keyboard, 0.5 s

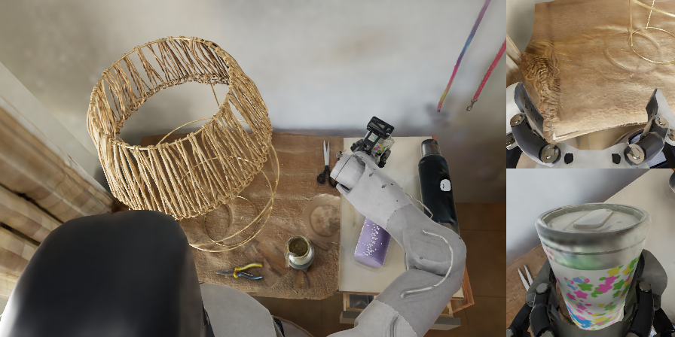R 243 1002 629, 41 60 69, 79 16 -60, 79. L -519 946 288, 33 28 90, 94 -4 -33, 126. Camera 1086, -12 86 50, 99 14 0

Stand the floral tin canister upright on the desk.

R> d1 r12 w5 i14 q2 l15 x41
